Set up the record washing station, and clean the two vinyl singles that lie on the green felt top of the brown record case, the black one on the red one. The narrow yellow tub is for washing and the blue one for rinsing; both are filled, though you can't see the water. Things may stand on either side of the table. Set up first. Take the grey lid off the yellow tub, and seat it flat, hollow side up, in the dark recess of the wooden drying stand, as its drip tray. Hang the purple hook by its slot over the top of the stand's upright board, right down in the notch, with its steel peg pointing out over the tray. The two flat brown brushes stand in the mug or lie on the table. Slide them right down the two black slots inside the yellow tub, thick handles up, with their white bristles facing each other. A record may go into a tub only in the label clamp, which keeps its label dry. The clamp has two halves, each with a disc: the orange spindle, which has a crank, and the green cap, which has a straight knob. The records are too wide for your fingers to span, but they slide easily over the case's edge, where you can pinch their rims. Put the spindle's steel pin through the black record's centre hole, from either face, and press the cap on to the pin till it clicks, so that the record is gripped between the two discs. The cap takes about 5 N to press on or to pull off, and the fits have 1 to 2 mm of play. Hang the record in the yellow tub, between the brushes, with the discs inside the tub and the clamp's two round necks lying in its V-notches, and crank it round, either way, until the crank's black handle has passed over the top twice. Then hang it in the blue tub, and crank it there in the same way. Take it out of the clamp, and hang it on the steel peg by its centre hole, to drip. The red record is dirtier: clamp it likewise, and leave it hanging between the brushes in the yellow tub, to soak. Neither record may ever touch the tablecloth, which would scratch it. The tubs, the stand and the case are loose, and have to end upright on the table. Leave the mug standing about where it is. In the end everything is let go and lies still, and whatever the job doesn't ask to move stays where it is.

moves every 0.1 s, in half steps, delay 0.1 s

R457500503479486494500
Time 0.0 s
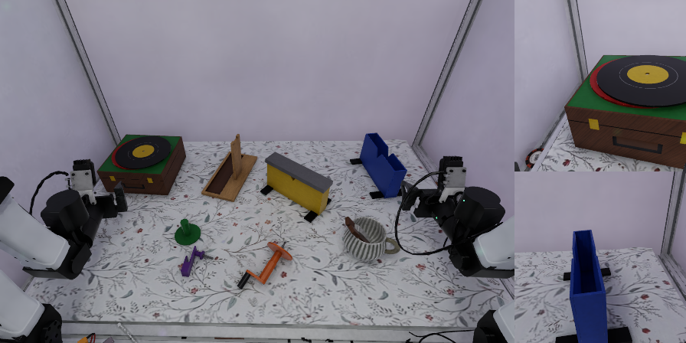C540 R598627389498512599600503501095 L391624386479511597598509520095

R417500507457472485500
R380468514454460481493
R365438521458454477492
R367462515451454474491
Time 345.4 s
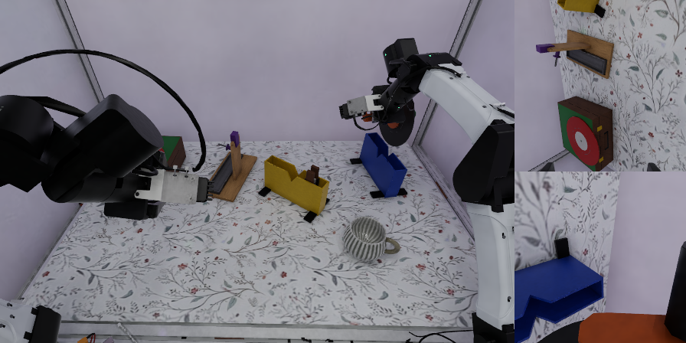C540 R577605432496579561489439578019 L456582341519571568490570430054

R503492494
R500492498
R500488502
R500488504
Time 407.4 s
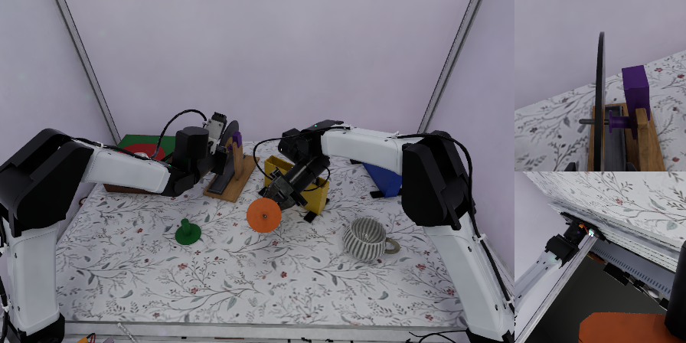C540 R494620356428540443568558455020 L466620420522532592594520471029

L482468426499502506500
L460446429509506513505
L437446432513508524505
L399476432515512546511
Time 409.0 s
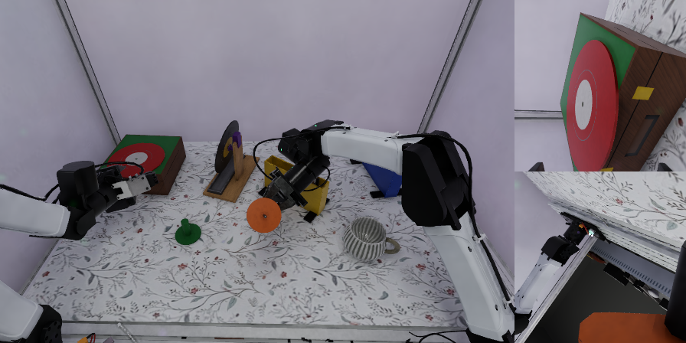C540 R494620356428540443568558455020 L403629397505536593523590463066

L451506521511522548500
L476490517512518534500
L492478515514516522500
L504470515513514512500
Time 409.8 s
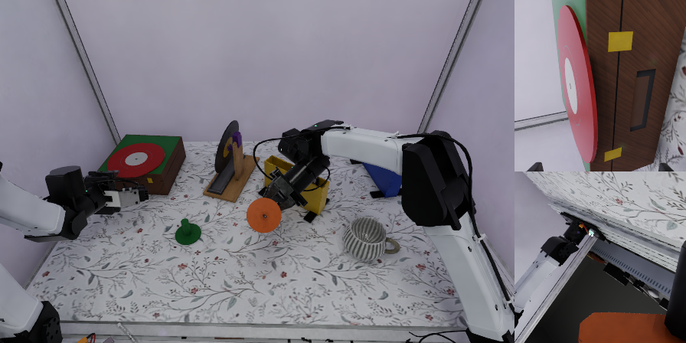C540 R494620356428540443568558455020 L396634399506537593498593463067

L501484506506504501500
L502492502
hold
hold
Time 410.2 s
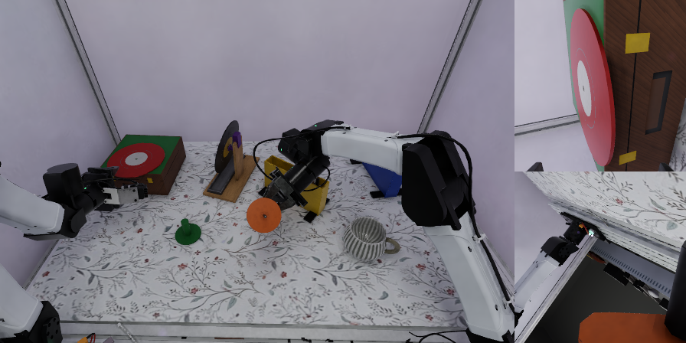C540 R494620356428540443568558455020 L396631400508534594497594466067

hold
hold
L505492511516498500500
L509480523534498498500
L513498528537498496491
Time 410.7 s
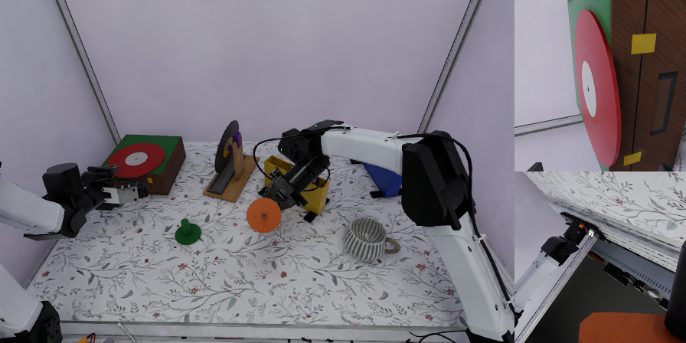C540 R494620356428540443568558455020 L396630401508530595496595470067

L513522526529498495491
L515516524521498494493
L511500525519498494500
L508486533517496494500
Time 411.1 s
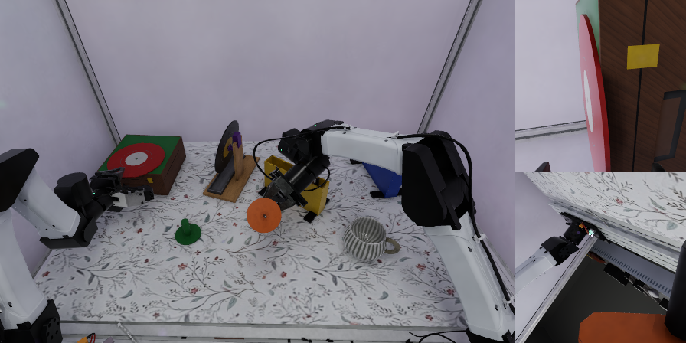C540 R494620356428540443568558455020 L397635405509520598496598480058

L505482541513496493500
L505490529507496495500
L504500515503496494500
L502508504499496494500
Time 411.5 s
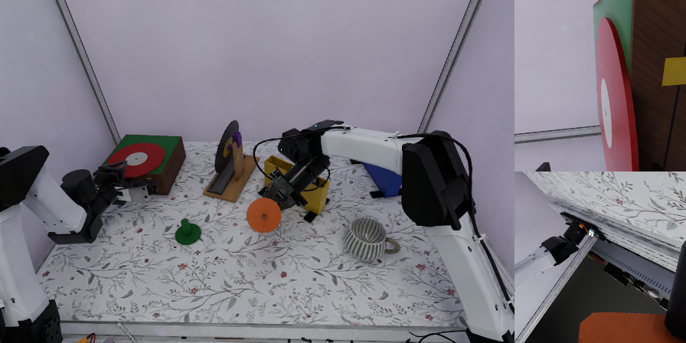C540 R494620356428540443568558455020 L398632410510513599496599487058

L504510502499496494500
L504510500496496496500
L504508502496496496500
L502508500
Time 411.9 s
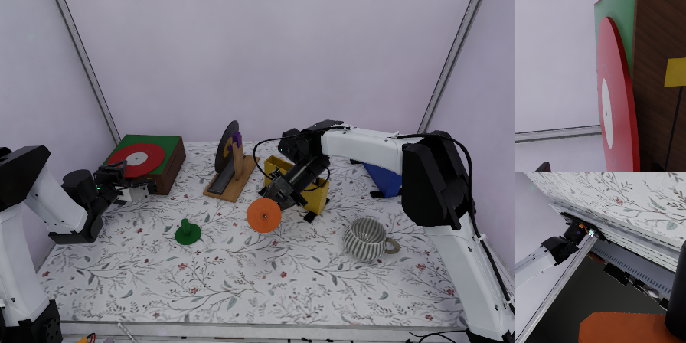C540 R494620356428540443568558455020 L398632411509513599497599488058

L500508500
L498508500
L498506500
L500504500
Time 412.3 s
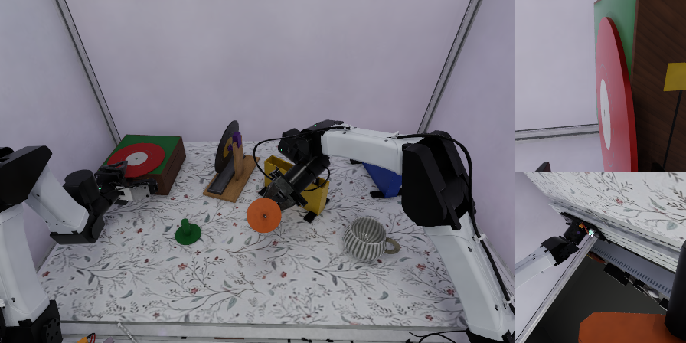C540 R494620356428540443568558455020 L398633411508513599498599487058

hold
hold
hold
hold
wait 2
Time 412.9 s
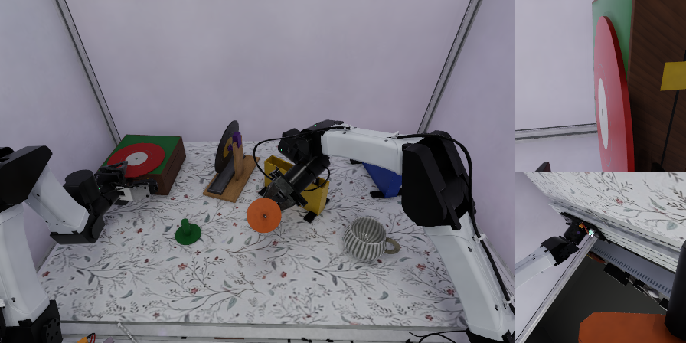C540 R494620356428540443568558455020 L398633411508514599499599486058

hold
hold
hold
hold
L500498500502500500471
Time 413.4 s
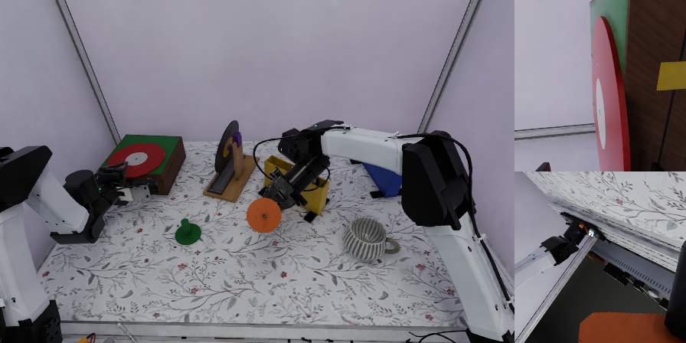C540 R494620356428540443568558455020 L398634411508514599499599486058

L500498500502500500471
L500498500502500500482
hold
hold
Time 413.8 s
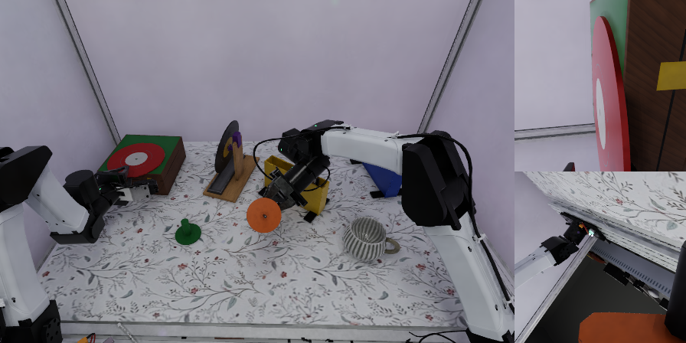C540 R494620356428540443568558455020 L398633411508514599499599486030

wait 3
L500492500502500500485
L500488500502500500485
L500482500502500500474
L500478500502500500484
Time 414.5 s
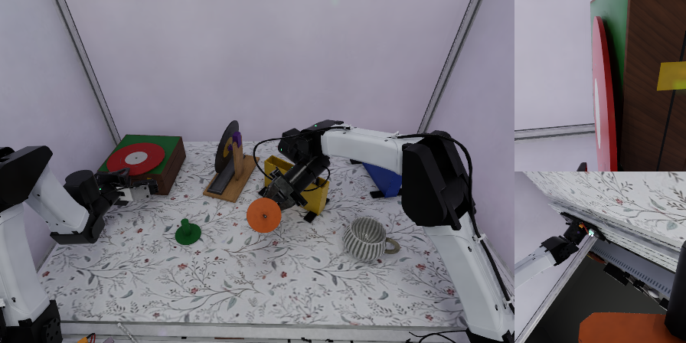C540 R494620356428540443568558455020 L398634411508514599499599486011

L500486500498500500493
L500508496488500499500
L498492486484500496500
L495476477478500496500
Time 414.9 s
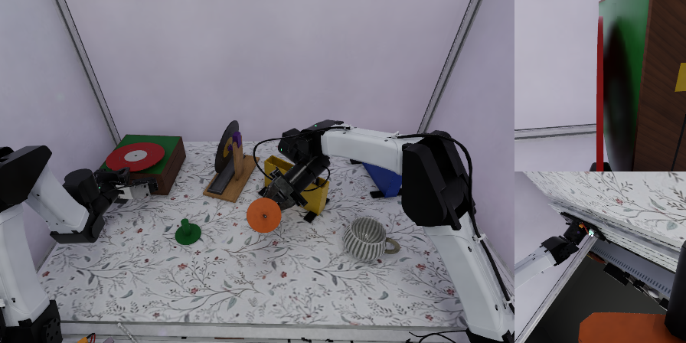C540 R494620356428540443568558455020 L398631411508512599499599488003

L509462457467502486498
L523452438460504479498
L546434415455506469498
L560428398448510460498
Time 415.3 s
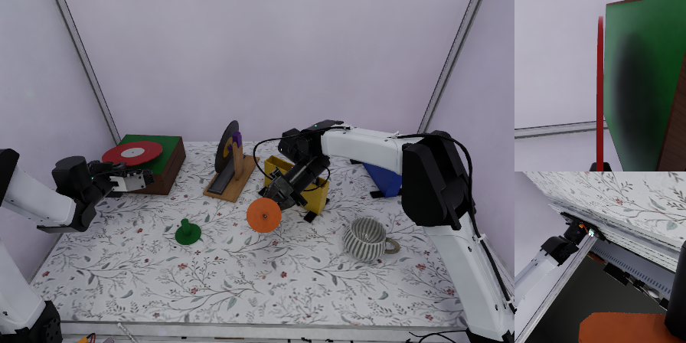C540 R494620356428540443568558455020 L399622407508521598503598479003

L571432389441512453498
L573432388437512451497
L573434388433512450497
L574442382429512448497
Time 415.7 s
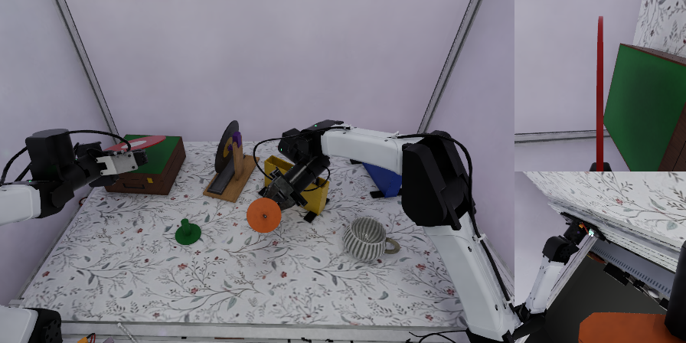C540 R494620356428540443568558455020 L408603395518533593519591464003

L577444376426514447497
L579438370426514445497
L585440371426514443497
L589442371428514441497
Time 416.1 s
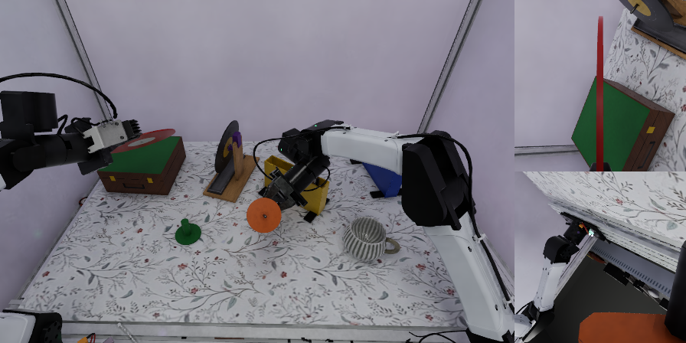C540 R494620356428540443568558455020 L419587383533549580534573441003

L593456376428514441497
L594466380430516442497
L597480392430516442497
L598488400430516442498
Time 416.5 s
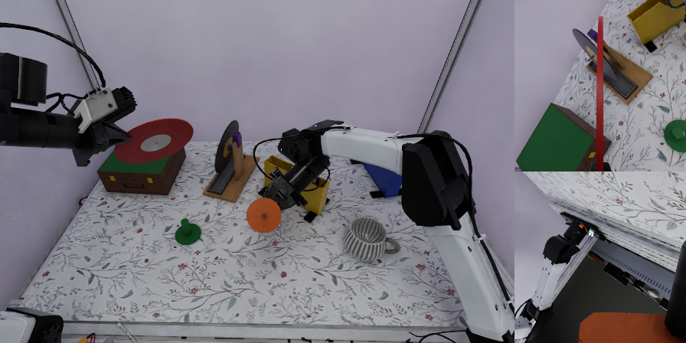C540 R494620356428540443568558455020 L432576369552557564545546423003

L601496411430516440498
L604496417432516440497
L607504424437516438497
L610512432437518436498
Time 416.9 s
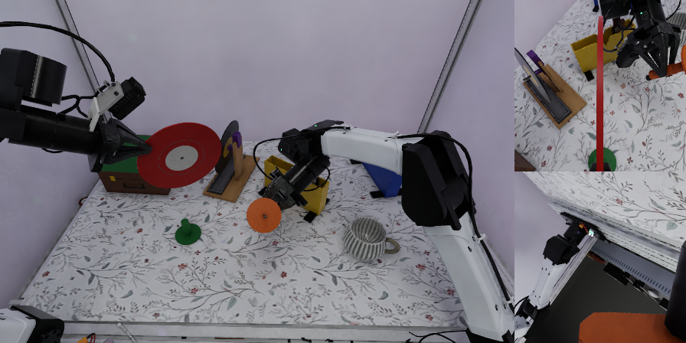C540 R494620356428540443568558455020 L447575358570556543546510412003

L614534437437520436497
L614538439437520436497
L610532438443520437498
L604522439449518438498
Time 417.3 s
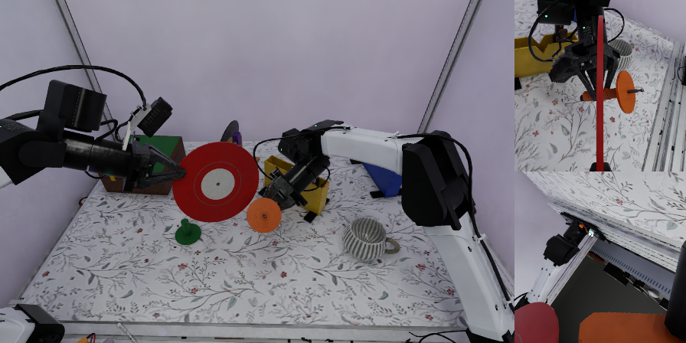C540 R494620356428540443568558455020 L463585350585547522538471412003

L589512448456518445497
R486490498499500506490 L593514430456528447498
R472480495500498514490 L586512415459538455498
R466476496500498518490 L582518401460546461497
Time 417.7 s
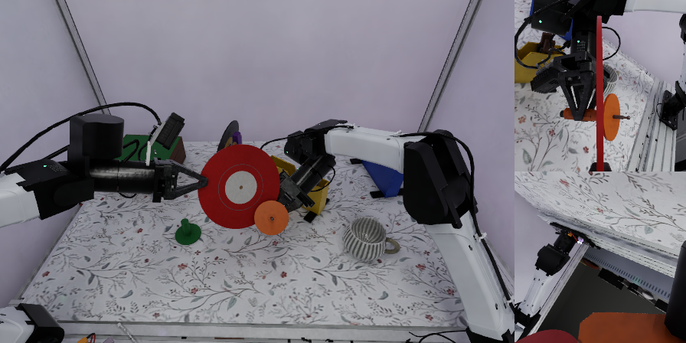C540 R499624356432546443572552454020 L472590353592530526539453421003

R464474500500500520490 L568532399459552471497
R469476507502502518490 L556552396456556481497
R480478520502504516490 L543564402457558489497
R489482527502506514490 L531572409460556497498
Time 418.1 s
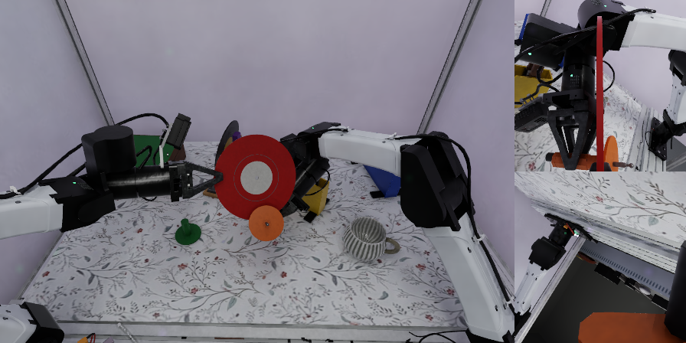C540 R494623351433543440573553457020 L479590356595515527531446422003

R497484530501508512490 L521568406464556502497
R499486530501508510490 L515568401463554506498
R501488526501508508490 L512566397463552508498
R505488523499506506490 L512568395463552510498
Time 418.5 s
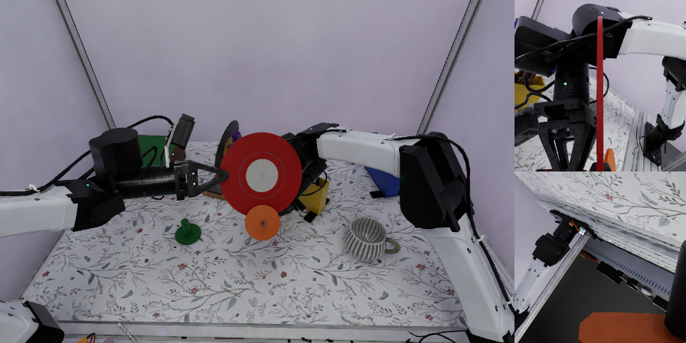C540 R493622352431541440571557458020 L480590358596511526528446421003

R507492523500506502490 L512570395461552510498
R510494521498506502490 L512572393460552512498
R510494521498506500490 L512572393460552512498
R510494521498506500490 L512572393460552512498
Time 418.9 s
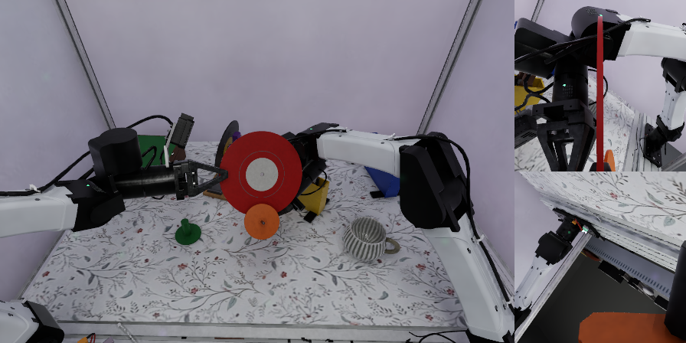C540 R492621352431541441570557457020 L480590358596511526527446421003

R510494521498506500490 L512572393460552512498
R510494521498506500490 L512572393460552512498
R510494521498506500490 L512572393460552512498
R510494521498506500490 L512572393460552512498
R510494521498506500490 L512572393460552512498
R510494521498506500490 L512572393460552512498
R510494521498506500490 L500500500500500500498
R510494521498506500490
R510496521498506500490 L502502496
R511502511 L503510488496506502498
R508510499 L504516480491510505498
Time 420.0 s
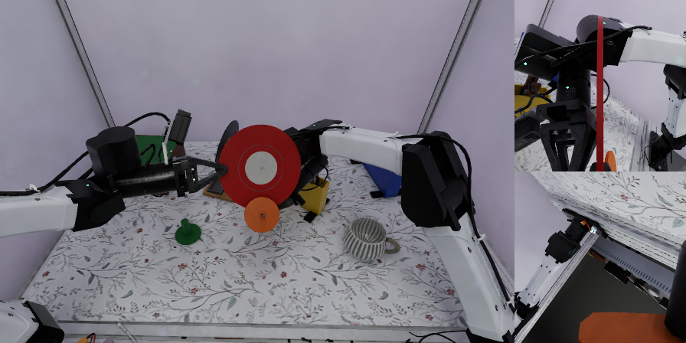C540 R493619355428539443567559456020 L479588360595508530530448420003

R507514495499500494490 L504518478491512505498
R507514493499498494490 L505520476491512505498
R507514493499498494490 L505520476491512505498
R507514493499498494490 L504514484494510503498
R505514494 L500504496498502502498
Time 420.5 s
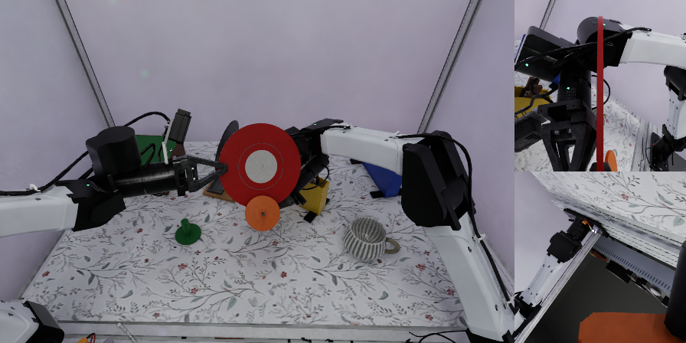C540 R493619355428538443567558454020 L479587360595508530530448420003

R502512496 L500498504500498500498
R502512498
R502510498
R502510498
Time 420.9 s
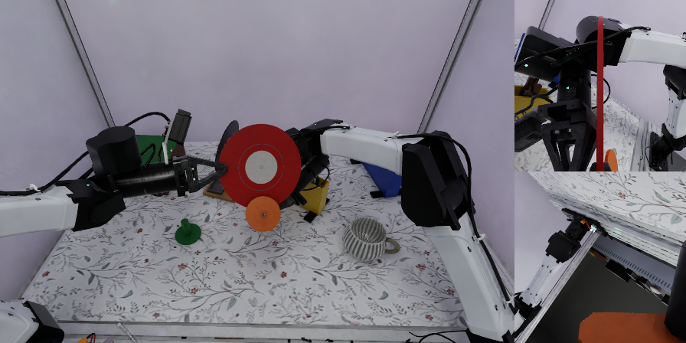C540 R493619355428538442568558454020 L479588360595508530529448420003

R502510498
R502508498 L500496502
R500506498 L500496502
L500494502
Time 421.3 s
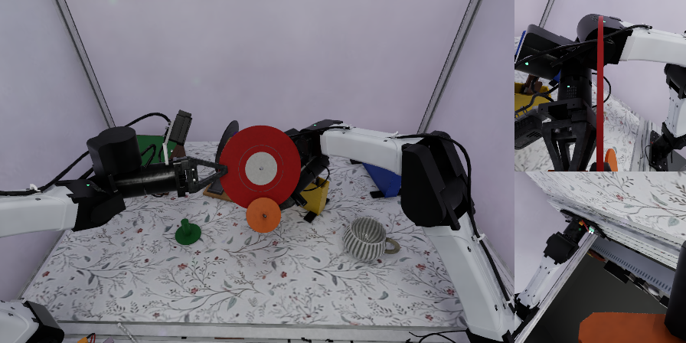C540 R493620355428539442568558455020 L479588360595509530530447420003

L500492502
L500492502
L500494502
L500494502
L500494502
L500494502
L500494502
L492488503
L481484504
L473480503
L466474502
L462468500
L460464499506498497498
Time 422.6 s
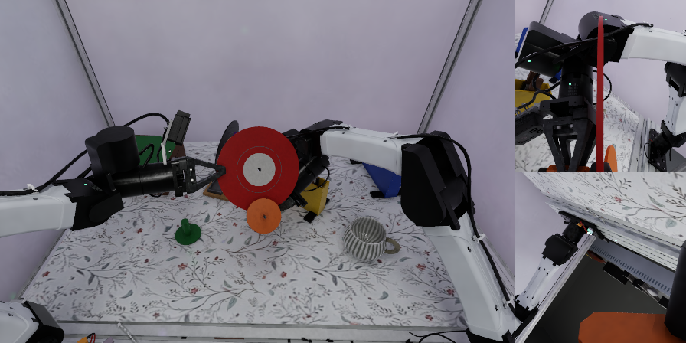C540 R494620355429540442569557455020 L478588360595510529530446421003

L460460501506498497498
L462460502508498497497
L470464501508498497497
L472464501508498497498
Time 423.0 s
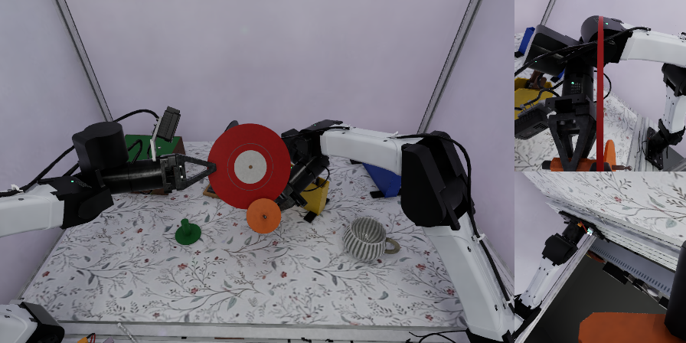C540 R494620355429540442569557455020 L474587360595511529530445422003

L472464503508498497498
L472462503508498497497
L470458503510498497497
L472458503510498497497
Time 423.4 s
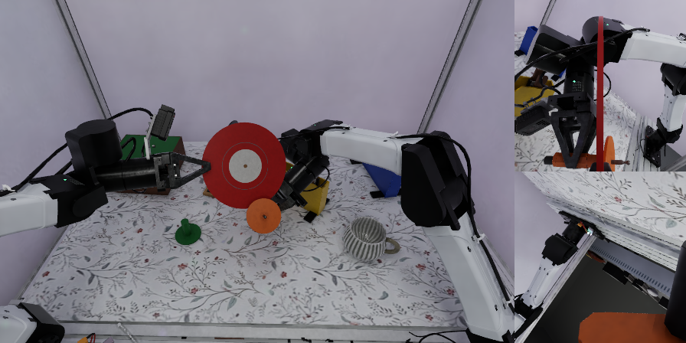C540 R494620355429540442568558455020 L471586360595511528530444422003

L472460503510498497497
L476462501510498497497
L480466502510498497497
L484468500512498497497
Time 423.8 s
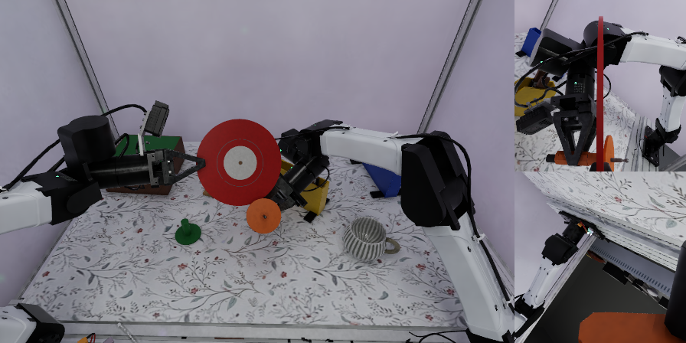C540 R494620355429540442568558455020 L469584360595511529530444423003

L486470500512498497497
L488470501512498497497
L488470501512498497497
L488472501512498497498
L492480501510498499498
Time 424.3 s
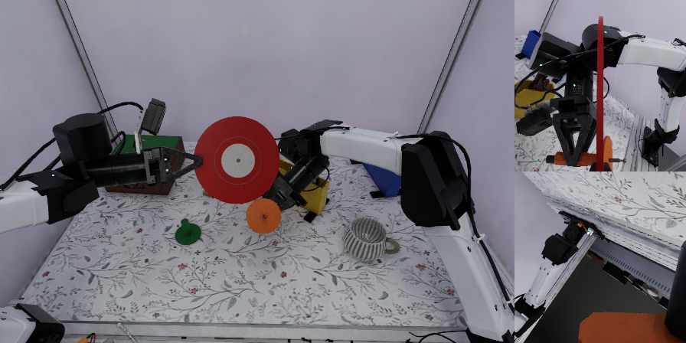C540 R494620355429540442569557455020 L468581359596509528528446421003

L495494506
L499506508
L499510508
L499510508
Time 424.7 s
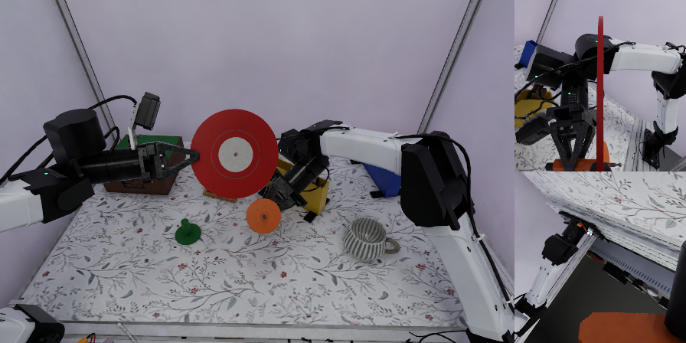C540 R494620355429540442569557455020 L467579359596507528528449419003

L499510508
L499510508
L499510508
L501508506
L502508504
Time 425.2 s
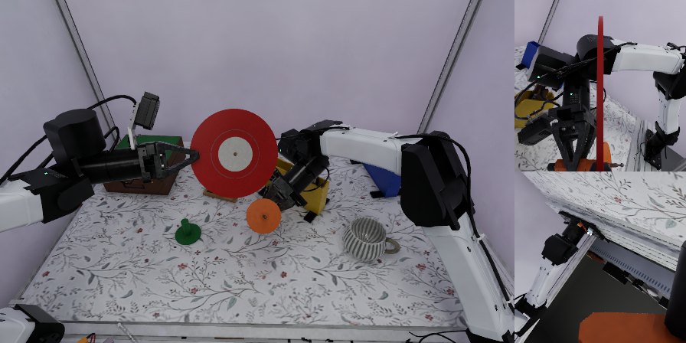C540 R494620355429540442569557455020 L467579359595508529529449419003

L502506502
hold
hold
hold
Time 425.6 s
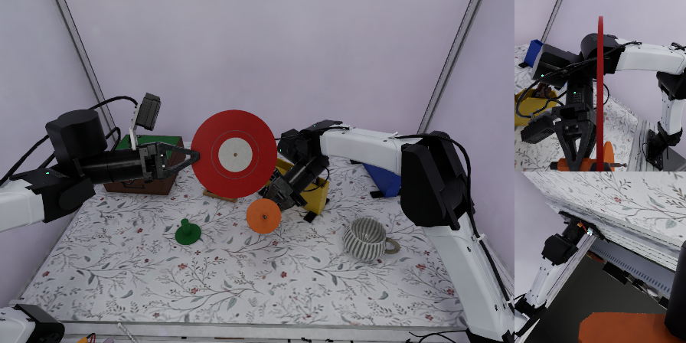C540 R494620355429540442569557455020 L467580360595509530530448420003

hold
L506500487492510501497
L511498475484516502497
L514492467480522502497
L514484461478526501497
L515480459478526501497
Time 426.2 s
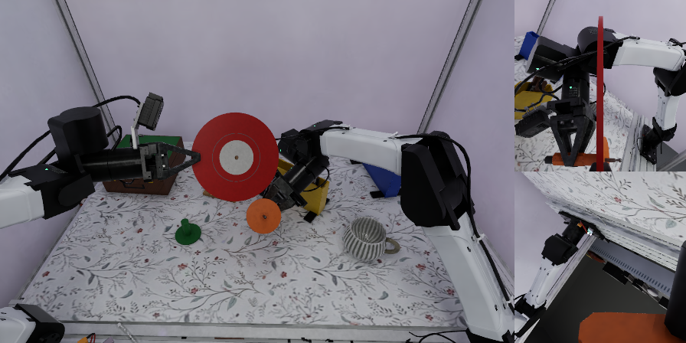C540 R494620355429540442569557455020 L468580359596511526528445421003

L517482458478526501497
L519490456478526501497
L521500454478526501497
L523510456480520500497
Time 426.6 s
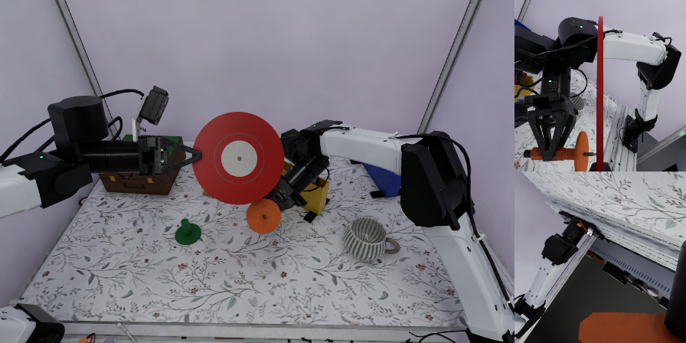C540 R494620355429540442569557455020 L469577355598513517521440423003

L523514460484516498497
L527524459488512499498
L529538457490510499498
L531554457490508499497
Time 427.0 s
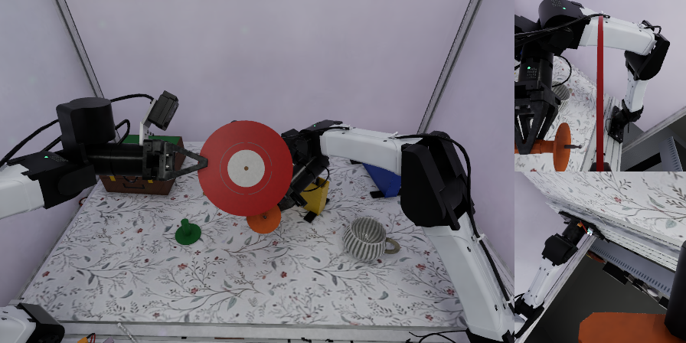C540 R494620355429540442569557455020 L473578351599514509516436425003

L529560459490506499498
L528556463492504497498
L528548465496504496498
L521534474498502496498
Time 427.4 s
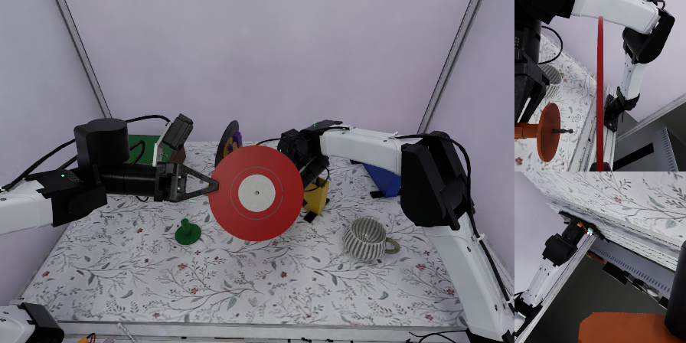C540 R494620355429540442569557455020 L478587344599516504514433427003

L516532482498502496497
L514534487496502496497
L511532489
L509536493
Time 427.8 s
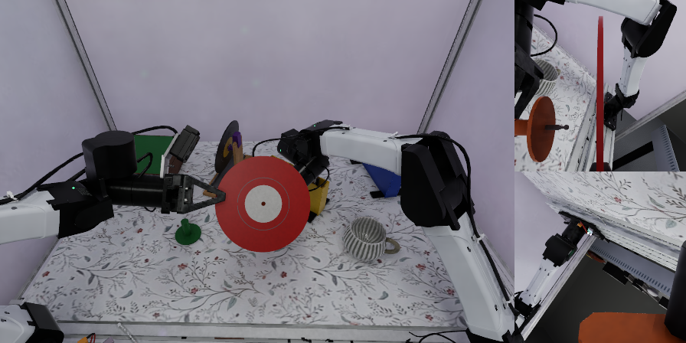C540 R494620355429540442569557455020 L481590342599515503512433427003

L504532496
L502528498
L500530498
L500530498
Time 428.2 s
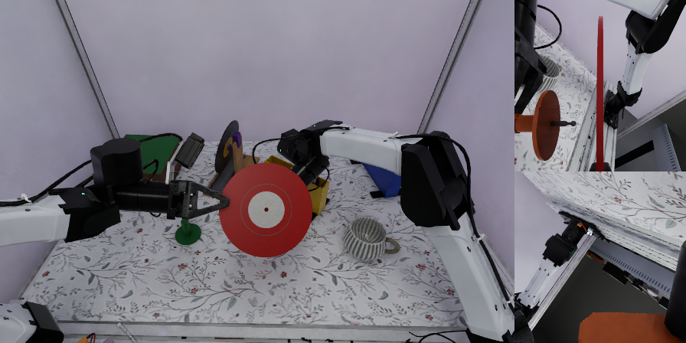C540 R494620355429540442569557455020 L482594342599515503512432427003

L498528500496500500498
L498530500
L496526498
L497522494
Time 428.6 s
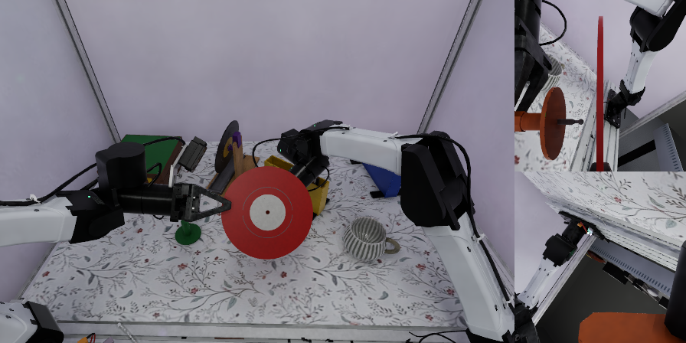C540 R494620355429540442569557455020 L483597343599515503512432428003

L497518494
L497514494
L495514493
L495514491
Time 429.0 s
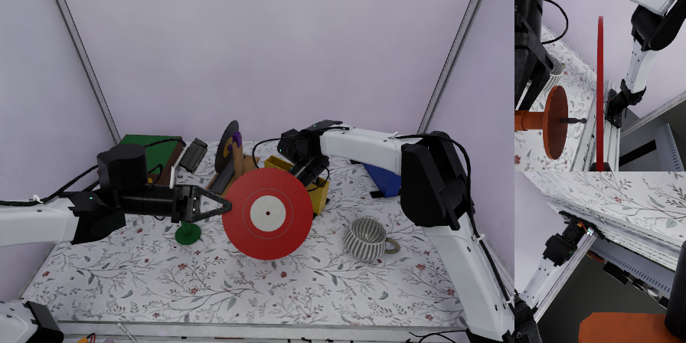C540 R494620355429540442568557455020 L483597343599515503512432428003

L497512494
L498504496
hold
hold
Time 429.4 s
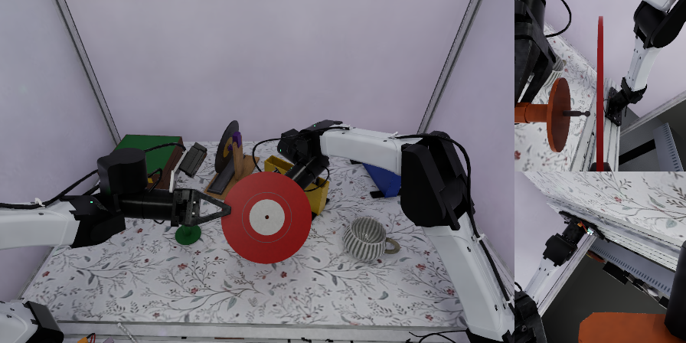C540 R494620355429540442568557455020 L482599343599515503512431429003

hold
L498502496
L498502496
hold
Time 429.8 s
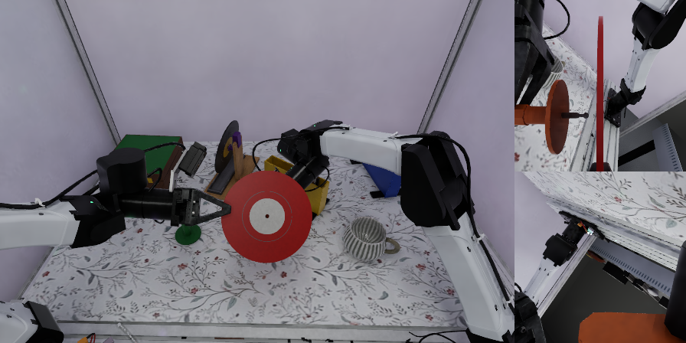C540 R494620355429540442568557455020 L482599343599515502512431429003

hold
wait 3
L498502502
L498506504
L497510506
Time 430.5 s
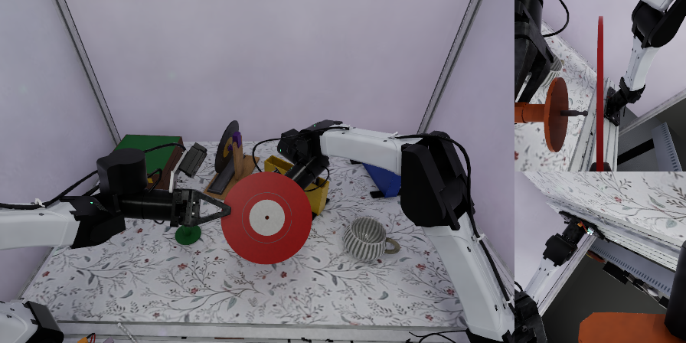C540 R494620355429540442568557455020 L482599342599515502512431429003

L497514508502500500498
L499512506
L499508506
L501508506
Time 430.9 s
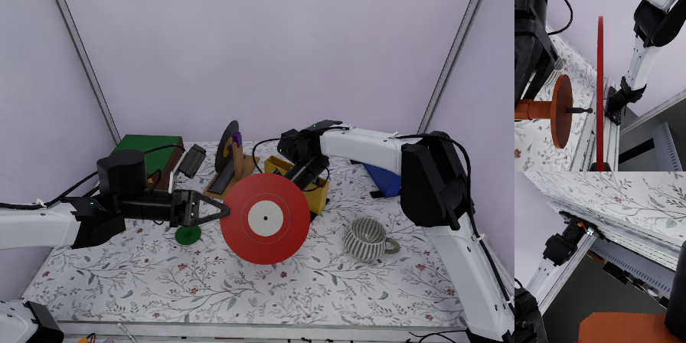C540 R494620355429540442568557455020 L482600343599515502512430429003

L501506508
L501510510
L501512510
L501512512
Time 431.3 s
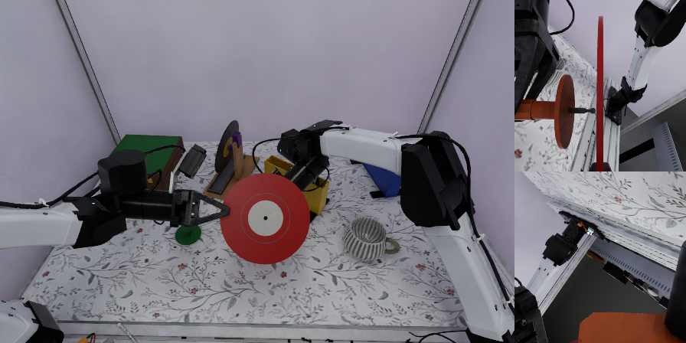C540 R494620355429540442568557455020 L481601343599515502512430429003

L501512512
L498512514
L498512514
L499510510
